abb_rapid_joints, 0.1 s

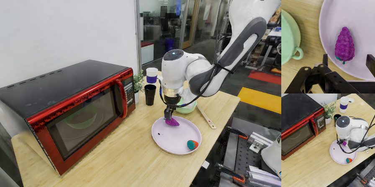R joints -15 10 24 -141 -35 146 30, 461 42 85, 1 -25 -97, -11 96 -25, 69. Camera 273 581 554, 50 -69 -53, -81 -58 0
MoveAbsJ [-15.3,10.3,24.0,-141.3,-34.6,145.8,30.3], vmax, fine, tool0;
g_MoveTo 68.7;

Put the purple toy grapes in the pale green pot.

MoveAbsJ [-14.9,15.9,21.0,-140.0,-40.6,150.4,34.0], vmax, fine, tool0;
g_MoveTo 69.1;
